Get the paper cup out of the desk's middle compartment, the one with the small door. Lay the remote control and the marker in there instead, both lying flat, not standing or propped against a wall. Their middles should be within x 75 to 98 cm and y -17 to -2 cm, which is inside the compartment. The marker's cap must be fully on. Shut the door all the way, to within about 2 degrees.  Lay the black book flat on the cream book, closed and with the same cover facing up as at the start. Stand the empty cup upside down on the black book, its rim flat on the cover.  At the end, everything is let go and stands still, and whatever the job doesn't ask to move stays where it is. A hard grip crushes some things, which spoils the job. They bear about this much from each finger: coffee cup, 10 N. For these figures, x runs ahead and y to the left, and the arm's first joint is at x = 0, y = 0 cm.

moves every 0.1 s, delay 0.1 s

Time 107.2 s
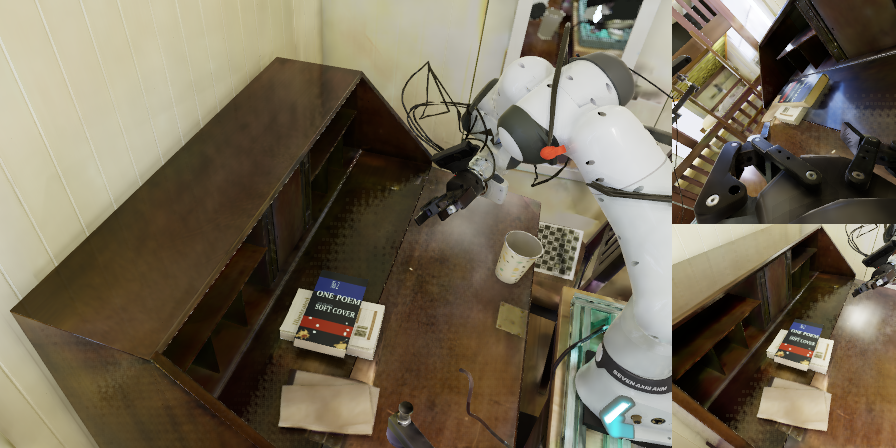C542 R554697473428515432457567560089e594603439

R548487491507502514500
R550488490508502515500
R550489489508502514500
R551490489508502514500
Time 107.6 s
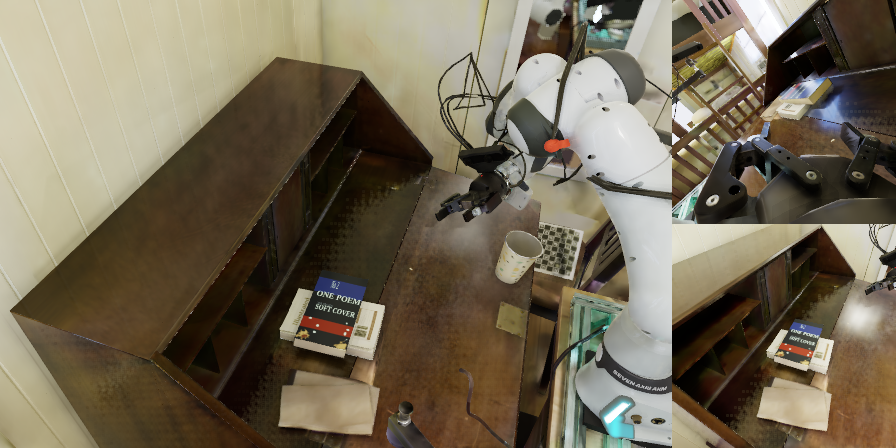C542 R567696474424511436450554568089e599603443

R552492488509502514500
R552494487509502514500
R539495487506501510500
R540496487505501510500
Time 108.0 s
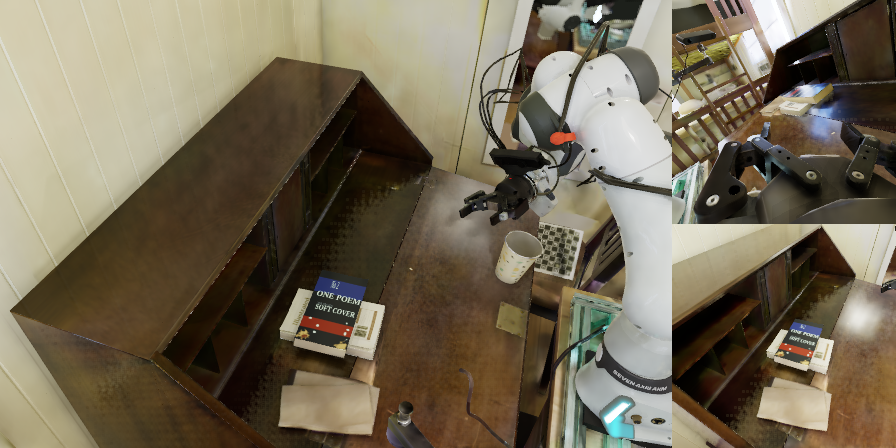C542 R580695473421507439446540574089e605603446

R542497486506500510500
R548497486508500512500
R539497488505500509500
R541496489505501510500
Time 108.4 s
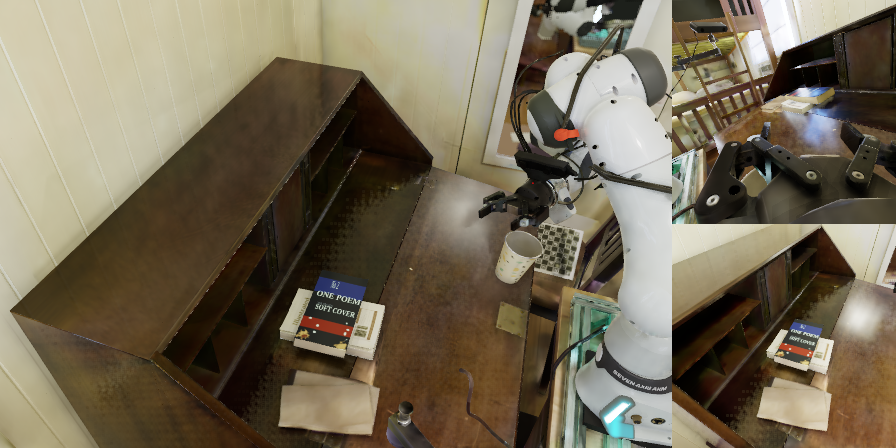C542 R592696471419504442444526579089e611605450

R544496489506500511500
R549497488508500512500
R539497491506499509500
R537506494506499511500
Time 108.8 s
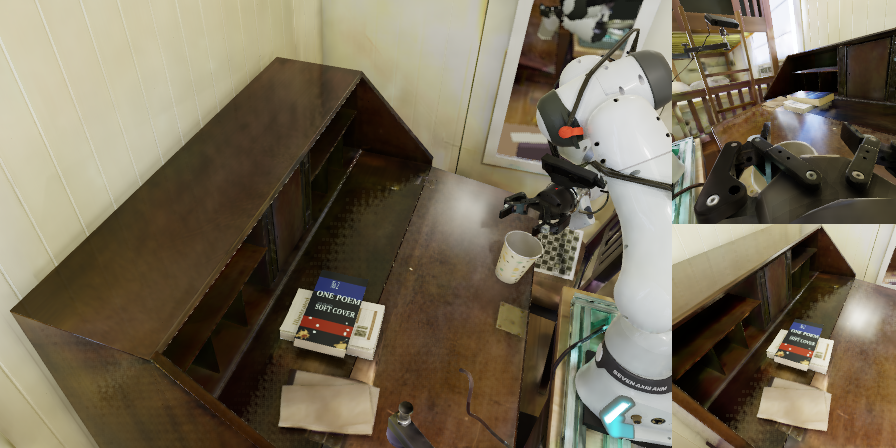C542 R602696470417501444445515582089e616607453

R535515495508499514500
R530516495506498513500
R522526497505497512500
R515531498504497510500
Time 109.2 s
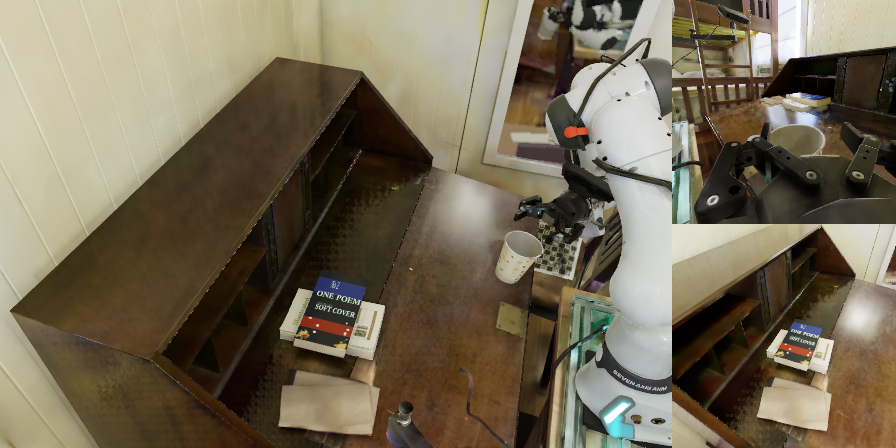C542 R612701469416497447447498585089e623613457

R509533499503496509500
R506527499502496507500
R504524500500496505500
R503519501499497503500
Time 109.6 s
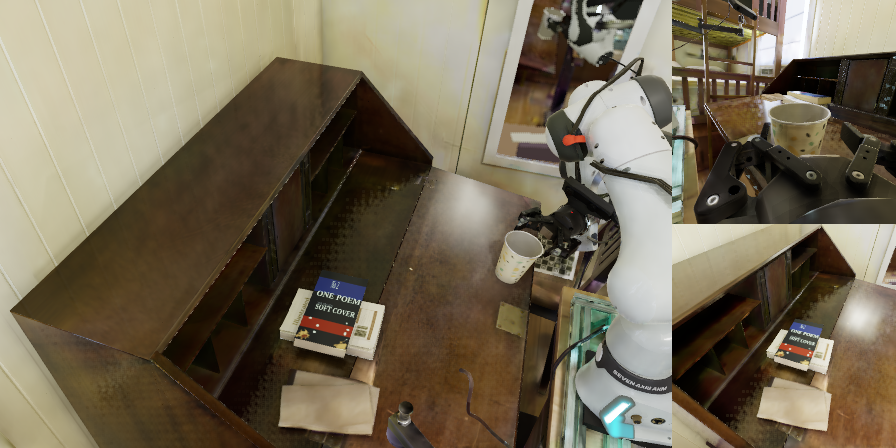C542 R614711469417492445446490583089e627623461

R503515501
R503512502
R503509502
R503508501
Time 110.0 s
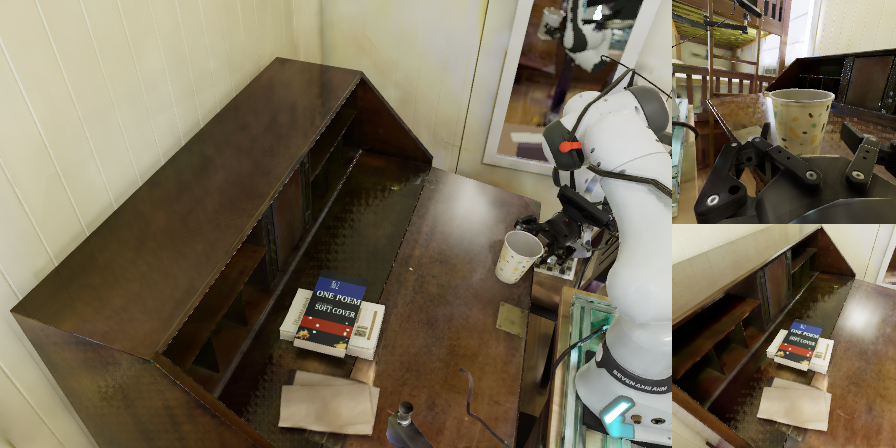C542 R613717469418491443444489582089e628628463

R503507501
R502508501
R502508500
R503506500
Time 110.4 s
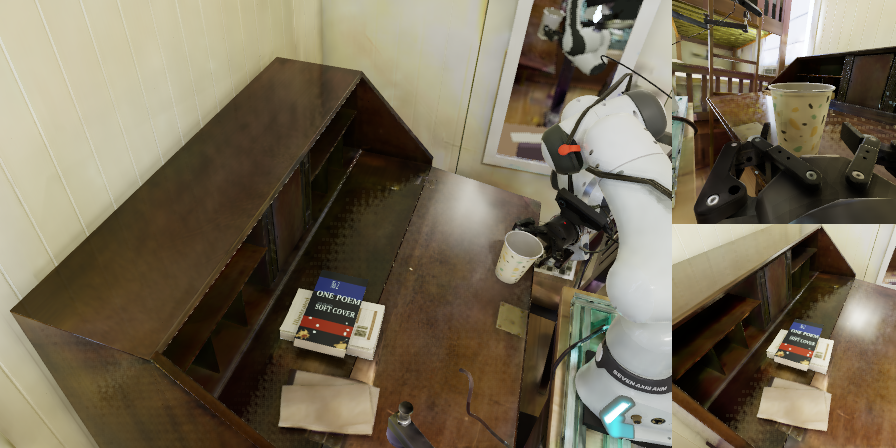C542 R613719470418491443444488582089e628631463

R503503500
R503501500
R503500500
R503499500
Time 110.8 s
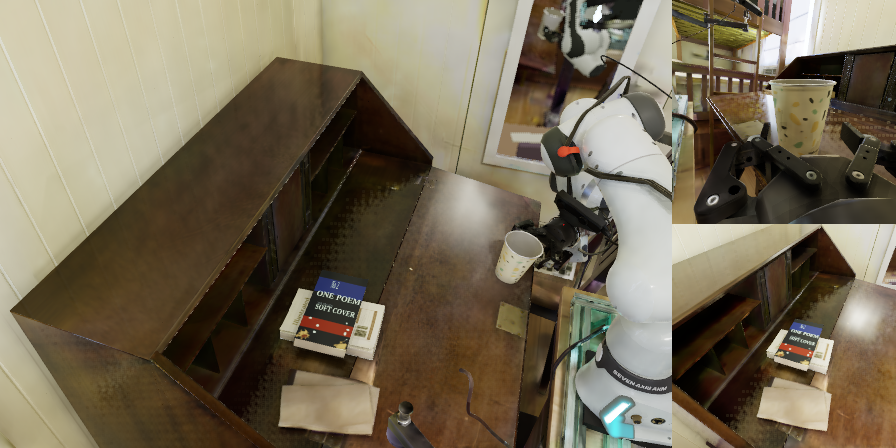C542 R613720470418490443444488582089e628632464

R503499500
R503499500
R502499500
hold
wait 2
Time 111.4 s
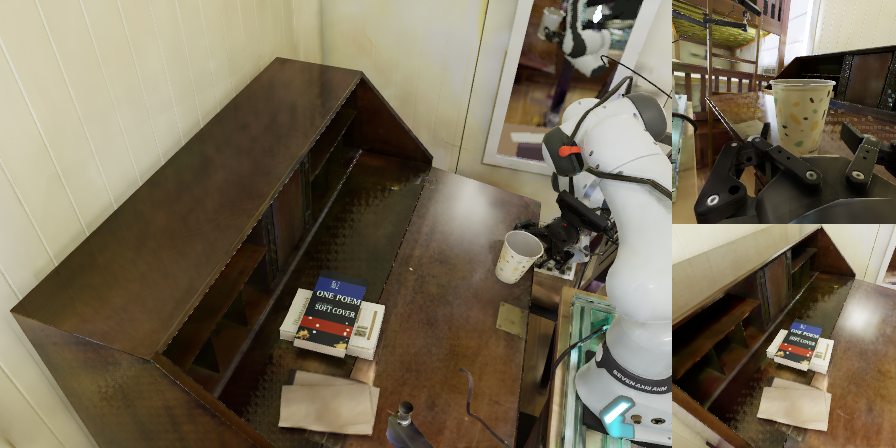C542 R614720470418490444445489583089e629632464

hold
hold
hold
hold
hold
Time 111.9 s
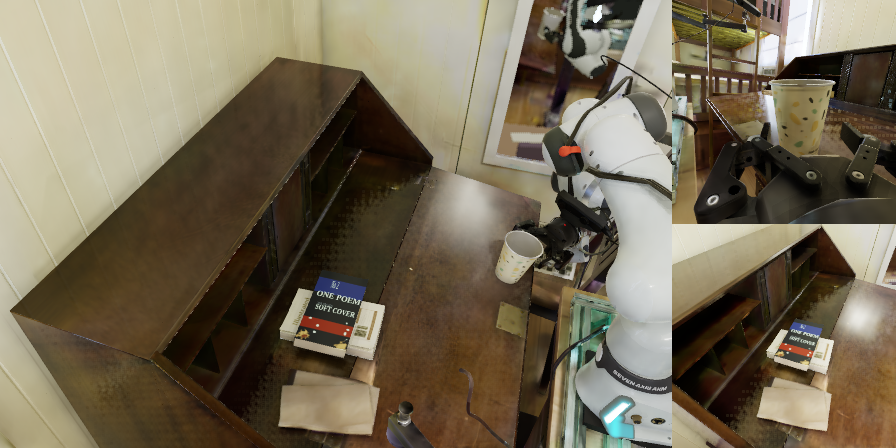C542 R614720470418490444445489583089e629632464

R495500494500503500500
R489501489500506500500
R484501485500506500500
R480500485501507500500
R480498487502506500500
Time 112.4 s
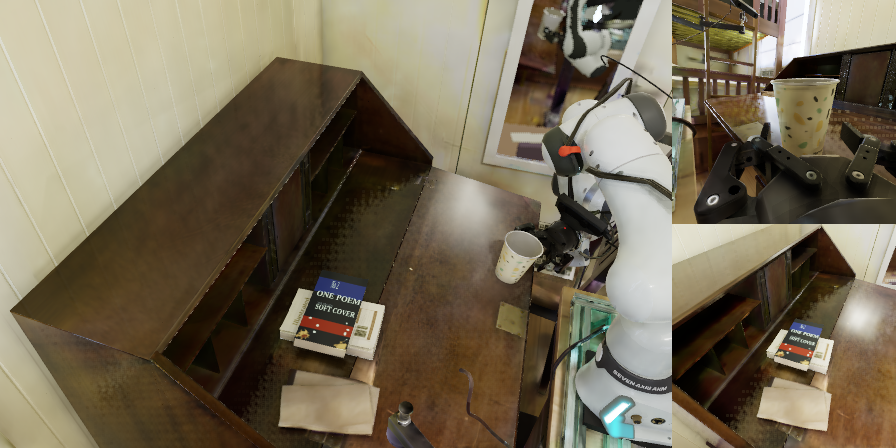C542 R613721468417488446446491584089e629632464

R481496490503505500500
R483495492504504500500
R484495493504503500500
R485496494504503499500
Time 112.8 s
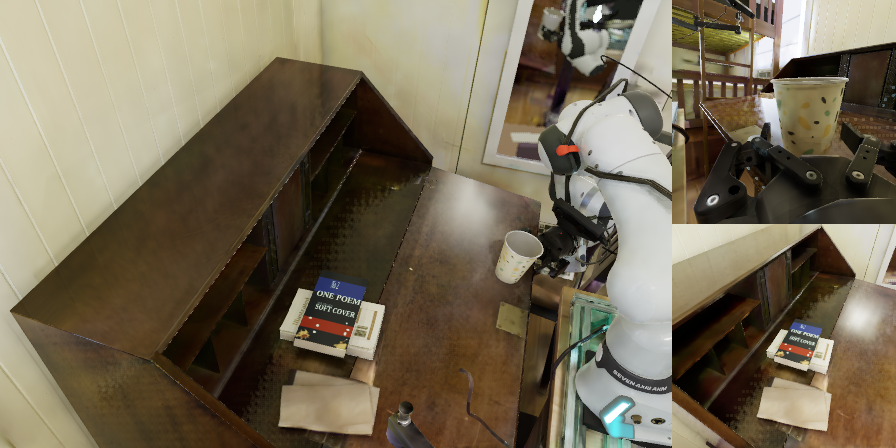C542 R609721465416487447448492585089e626631463

R485497494504503499500
R485497493504504499500
R487497494503504500500
R490497495503504500500
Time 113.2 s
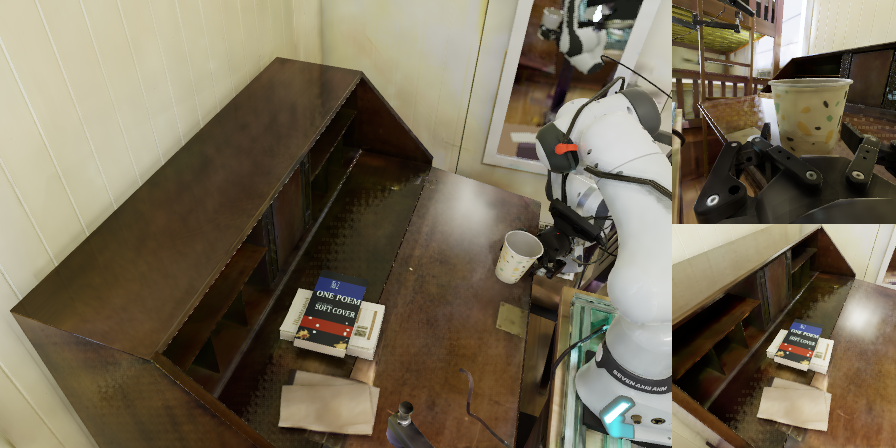C542 R606720464416488447448492585089e625629463

R492498497503503500500
R494498498504503500500
R494499499504503499500
R494499499504503499500
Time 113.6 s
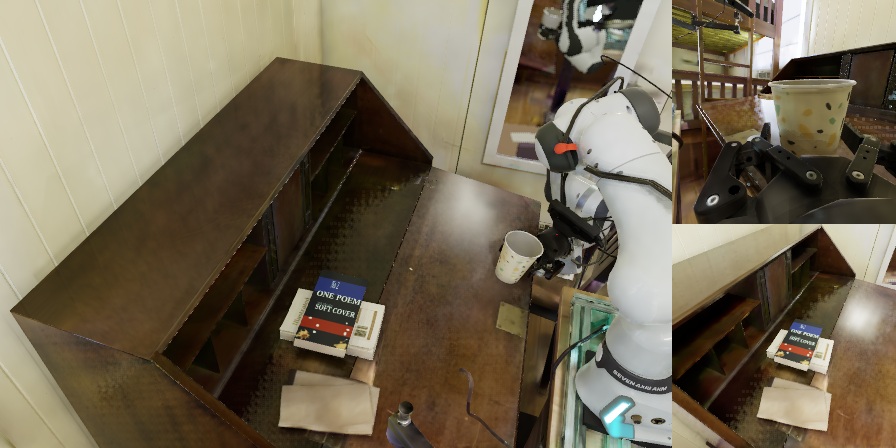C542 R605720463416488447448492585089e624629462

R495498499503503499500
R497498498
R499498499
hold
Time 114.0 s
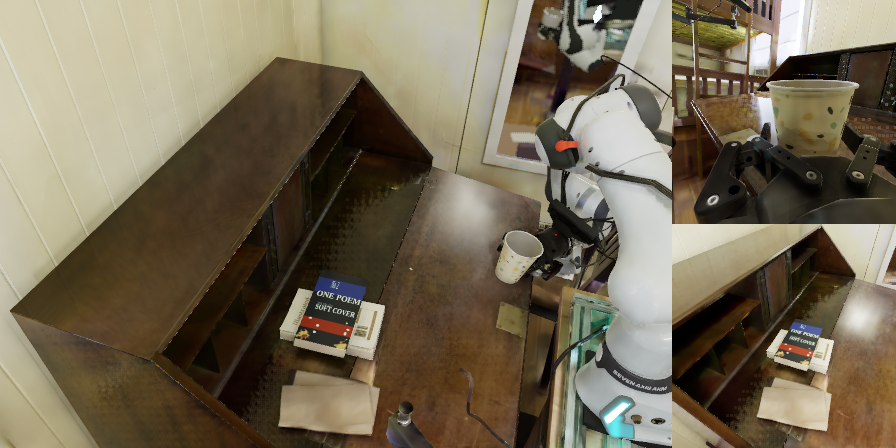C542 R604720463415489449450490586089e623627462

hold
R501501501
R501502500
hold
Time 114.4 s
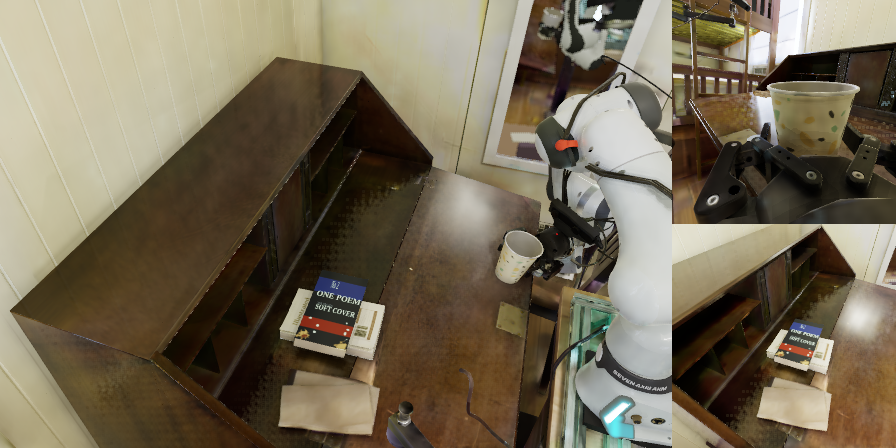C542 R604720463414490450451490586089e623626462

hold
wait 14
R500500501500500501488
R500499500500500501488
R500499500500500501489
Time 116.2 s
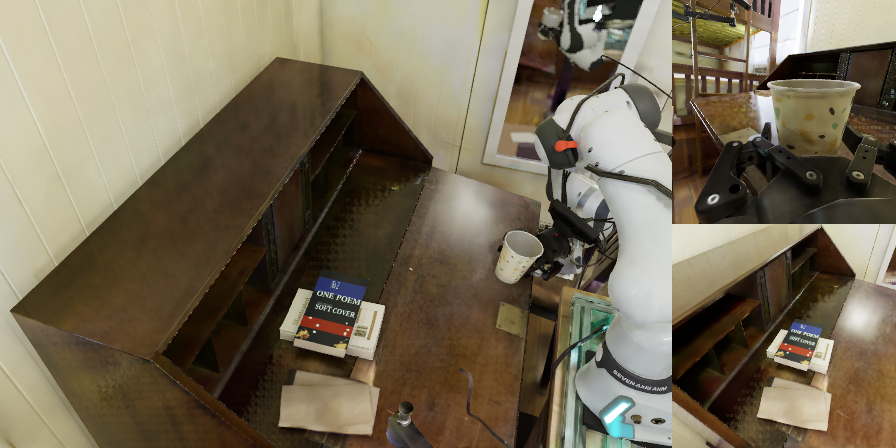C542 R604720463414490449450490586082e623626462

hold
hold
hold
hold
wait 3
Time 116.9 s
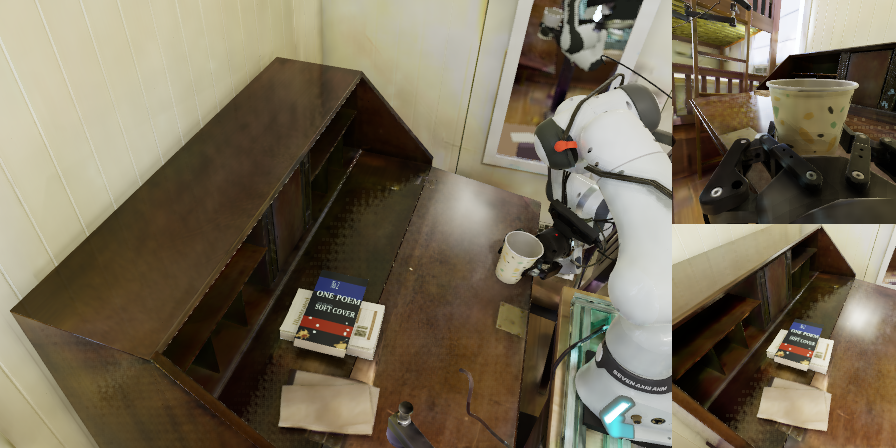C542 R604720463414490449450489586076e623626462

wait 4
R501493500
R502486500
R504472499
R505459498
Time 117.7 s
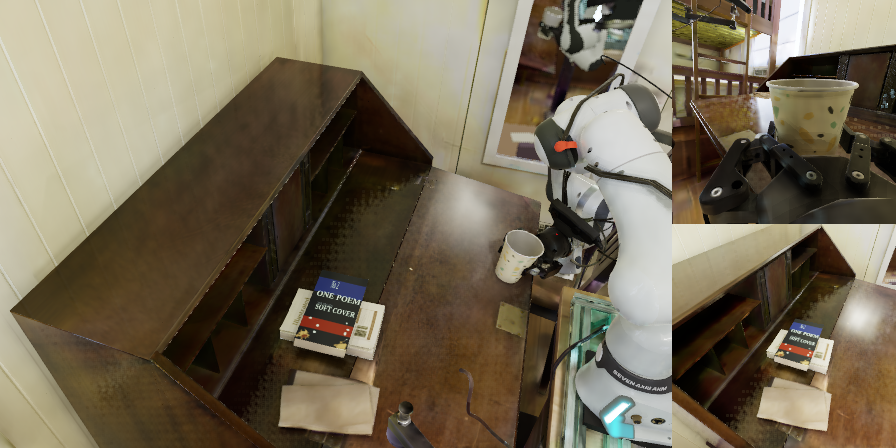C542 R604719463414488450451489586076e623626462

R499455494506499501500
R492455490511499504500
R482461485516499507500
R475468480520499509500
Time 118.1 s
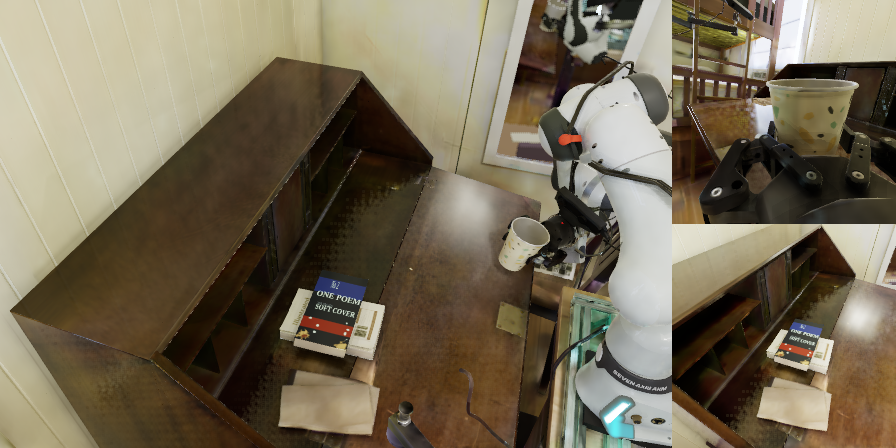C542 R604709464415488449452482586076e622619460

R472475477522500510500
R470480476524500511500
R470482477524500511500
R470482478525501511500
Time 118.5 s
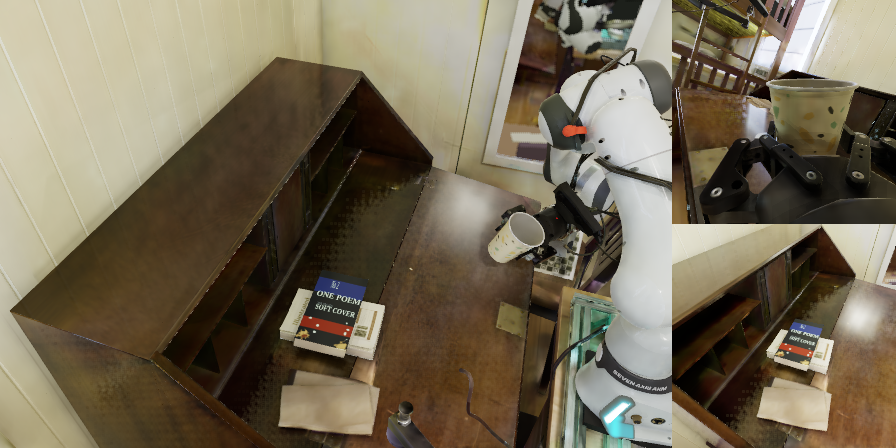C542 R597702461416488447456459579076e619611455

R470481480525501511500
R470481481525502512500
R469481482525502512500
R468482482525502512500
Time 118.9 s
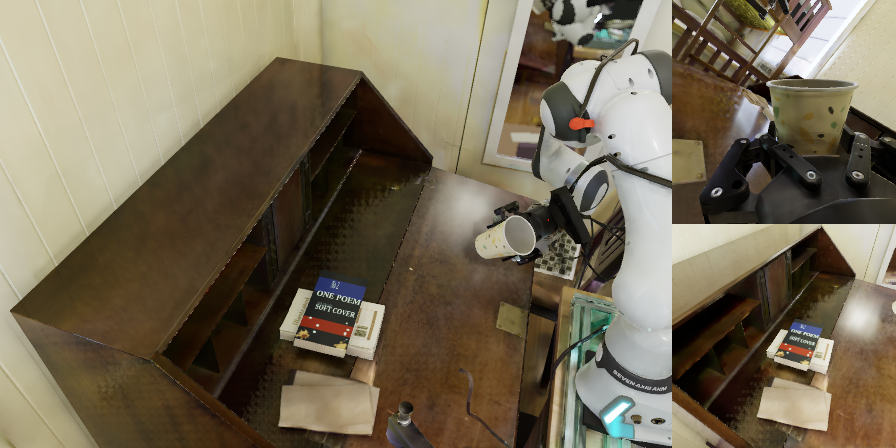C542 R589698457418489444463435566076e617604451

R466483482525503512500
R465484482525503512500
R464485482524503513500
R464486481524502513500
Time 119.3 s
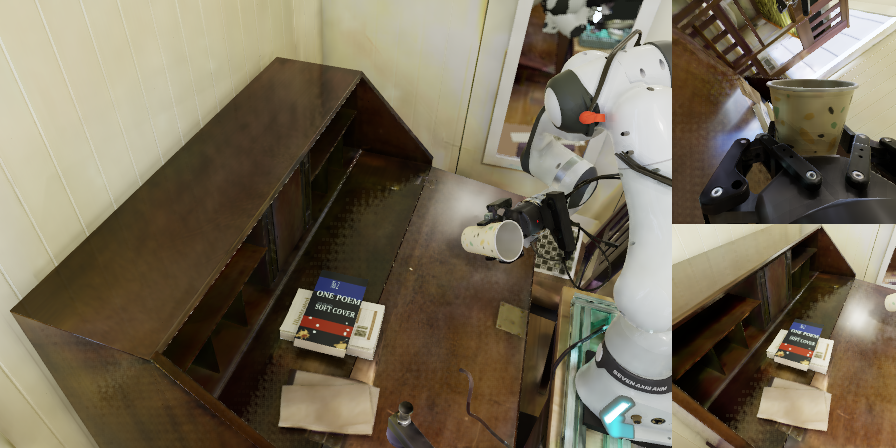C542 R581694454419490442473419551076e615598446

R464487481524502513500
R464488480524502514500
R463489480524502514500
R463490480524502514500
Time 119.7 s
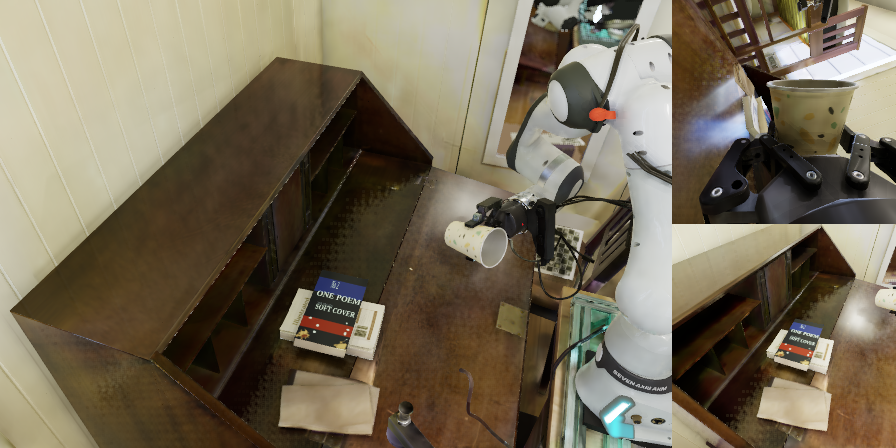C542 R569691449421491439489405528076e613592441

R463491480524502514500
R463490480524501514500
R463490480524501514500
R463491480524501514500
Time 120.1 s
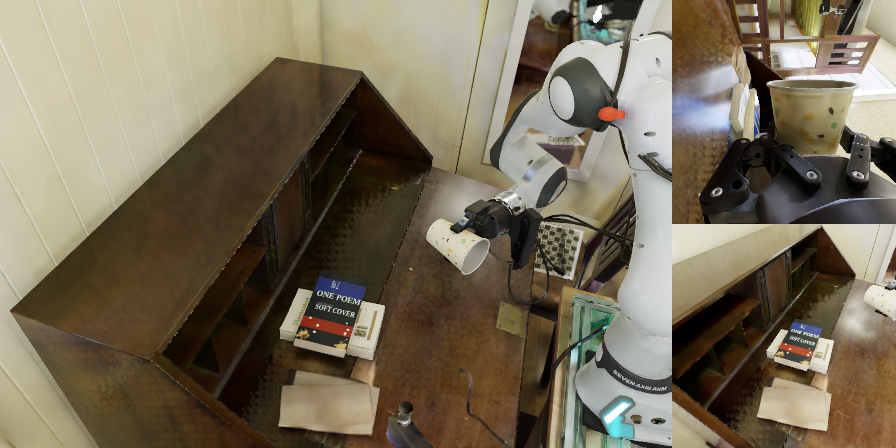C542 R558688445423492437505400506076e611589437

R463491480524501515500
R464492479523501515500
R464493480523502515500
R464494480523502515500
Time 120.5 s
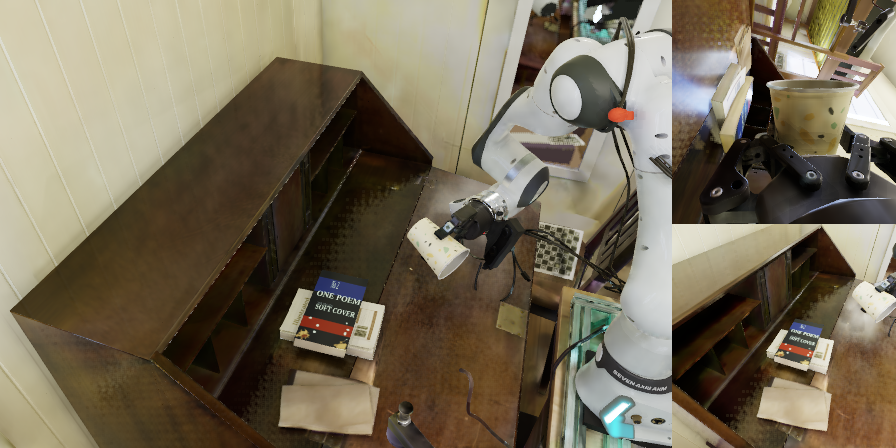C542 R547686441425493435522404484076e608586432

R464494480523501515500
R464494480523501516500
R463495480523501516500
R463496480523501516500
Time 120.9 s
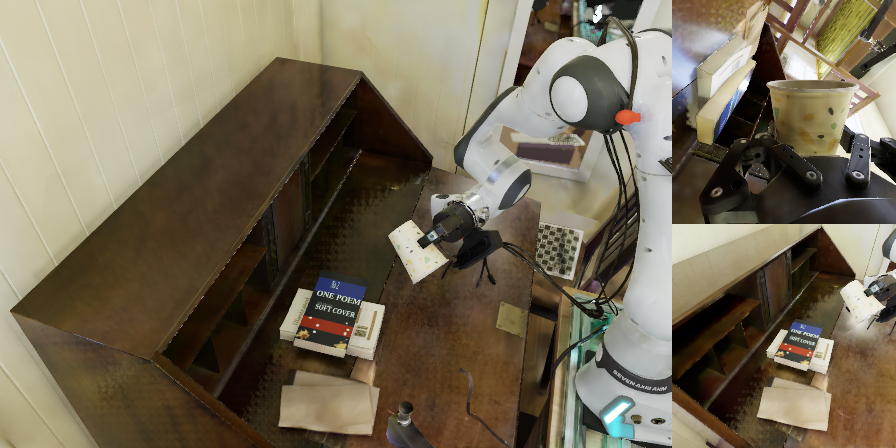C542 R536685436426494433539415465076e606585429

R463497481523500516500
R463498482523500516500
R462498484523500517500
R461499484523500517500
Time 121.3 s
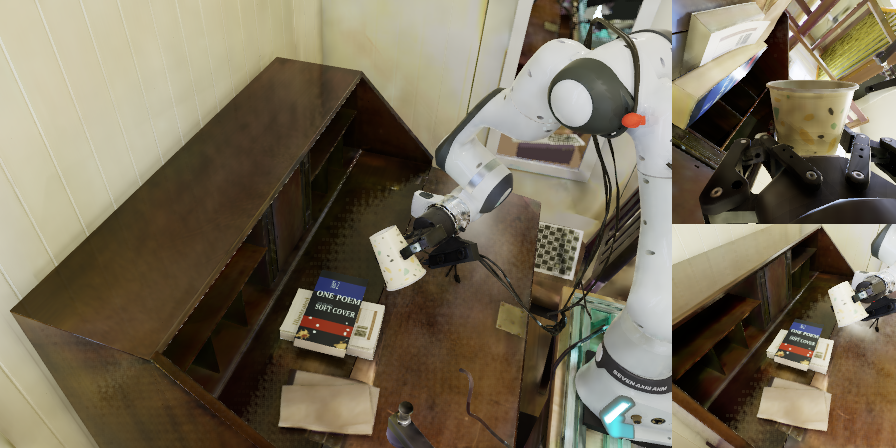C542 R525684431428494431553432449076e603584426

R461499484523499517500
R461500484523499517500
R461502484523499517500
R460503485523499517500
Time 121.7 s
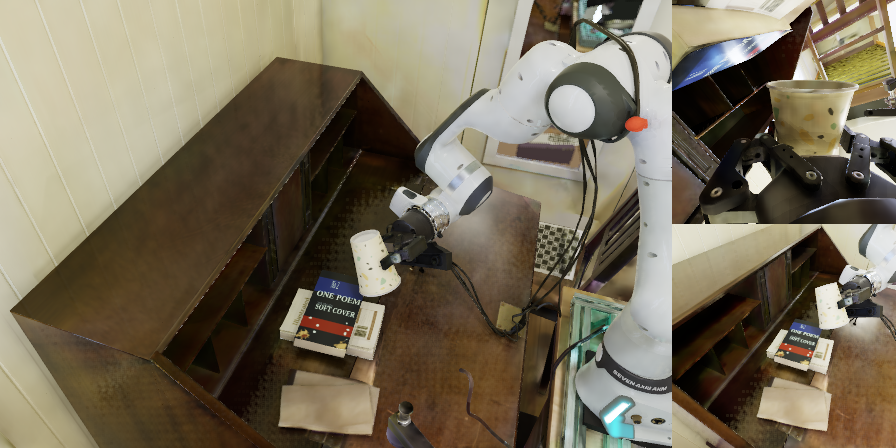C542 R513682426430496429565455438076e599584423

R463510486521500516500
R467515488519500514500
R473518491516500512500
R479520494513500509500
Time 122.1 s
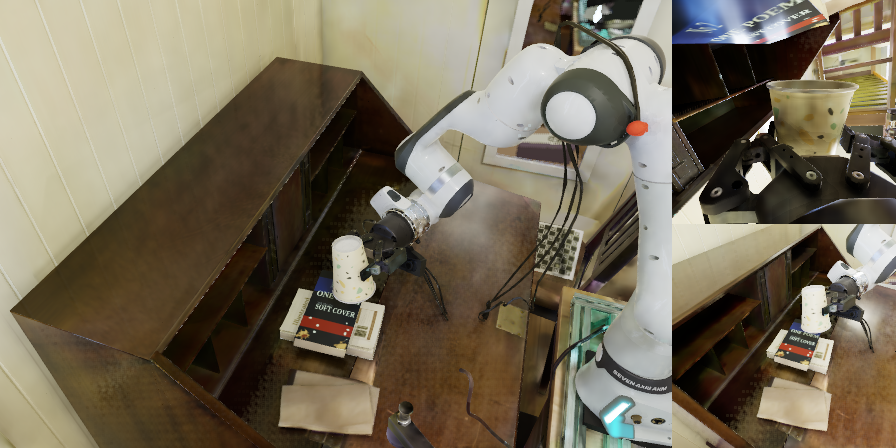C542 R504682422431498427571477433076e596585421

R483519496510500507500
R485518497509500506500
R487516498508501505500
R488515498507501504500
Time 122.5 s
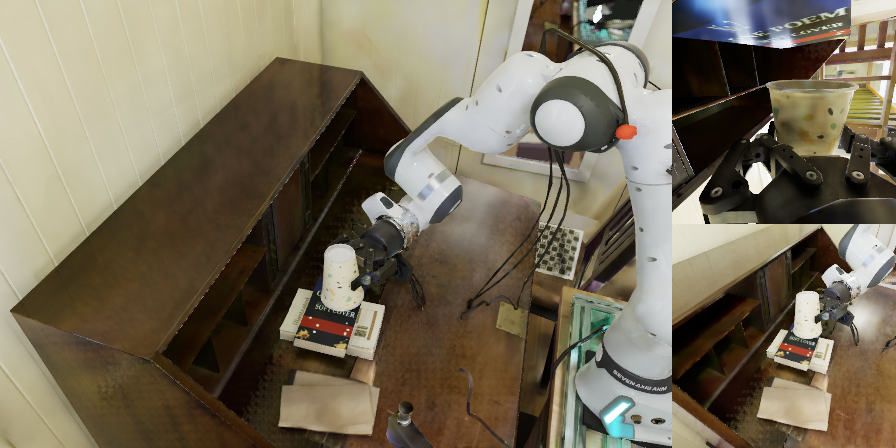C542 R499686420432499426573490433076e593588422

R489514497507501503500
R489513497506501503500
R489512497506501503500
R491511497505501502500
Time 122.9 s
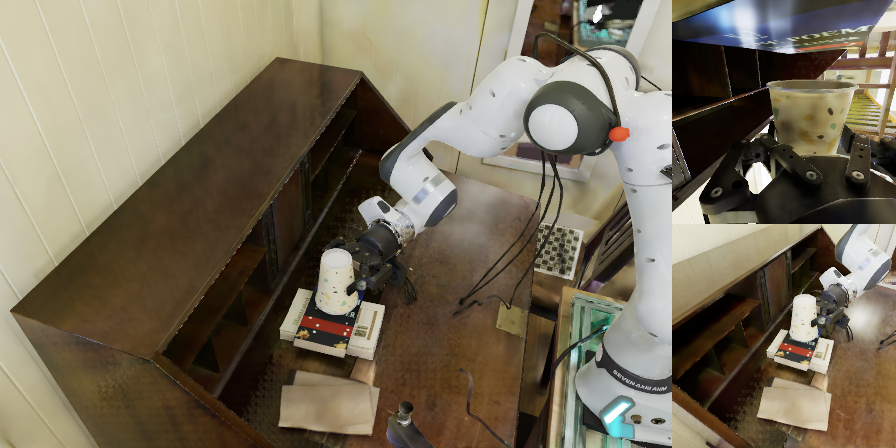C542 R497689420433499426574496433076e591590423

R493509498504501500500
R494508499504501500500
R495506499503501500500
R496506499503501500500
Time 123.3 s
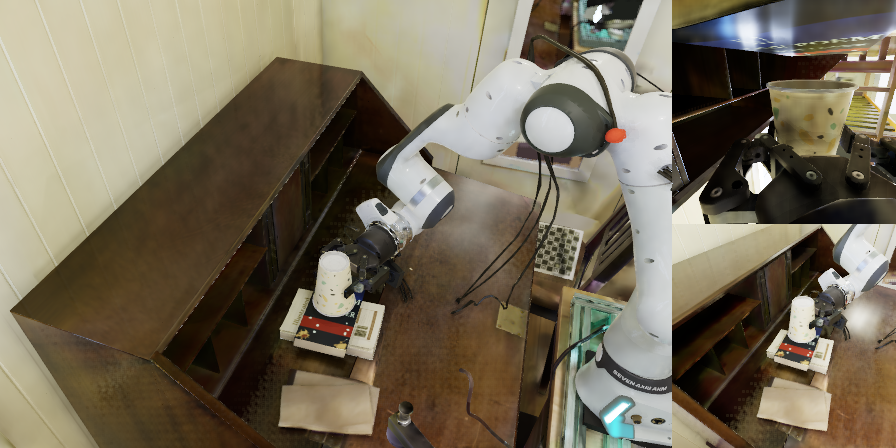C542 R496690419433499426574498433076e590591423

R496506499503501499500
R497505498
R497503498
hold
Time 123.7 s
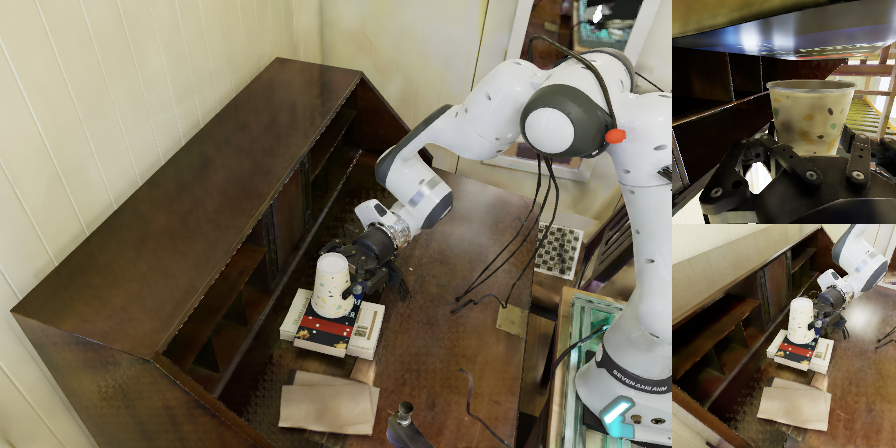C542 R495691419432501426574499432076e589591423

hold
hold
hold
R501499501
R501499501
R501499501
R501499501
R501499501
R501499501
R501499501
R501499501
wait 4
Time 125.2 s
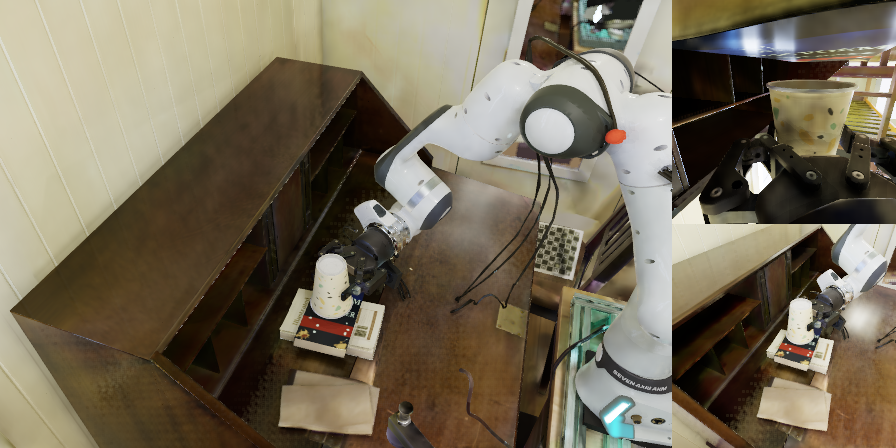C542 R494692419432502427573500432076e589591422

hold
R501503498
R501508498
R501511498
R501514497
R501515498
R500515498
R499512499
R498509499
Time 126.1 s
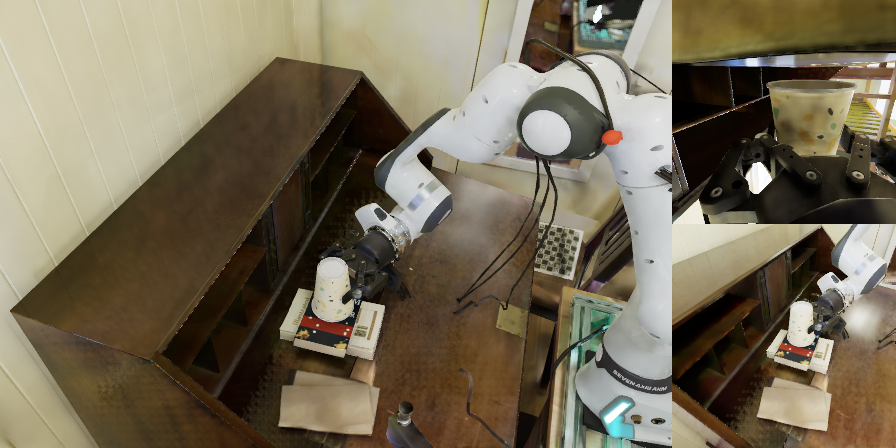C542 R495694419432502427573500432076e589592423

R498507500
R498506500
R497506500500500501513
R497505500500500501513
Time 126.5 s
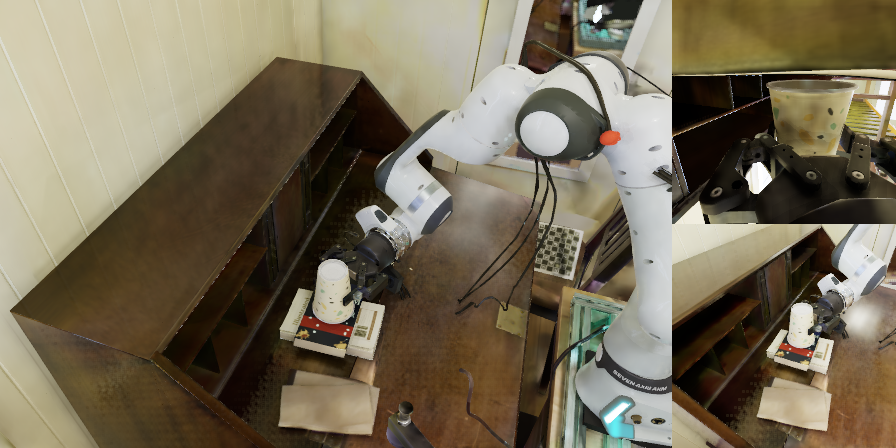C542 R495695419432502427573500432077e588593423

R498503500500500500511
R499501499
R499499498
R499498498
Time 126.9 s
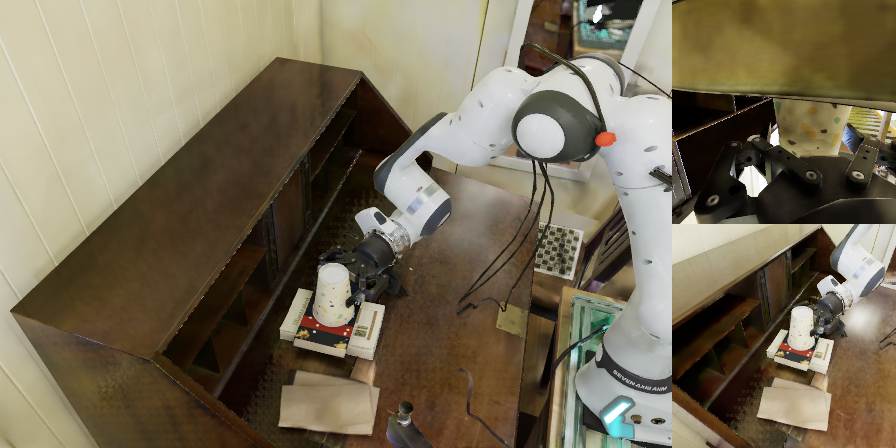C542 R495696419432502427573500432089e587594424

R500498498
hold
hold
hold
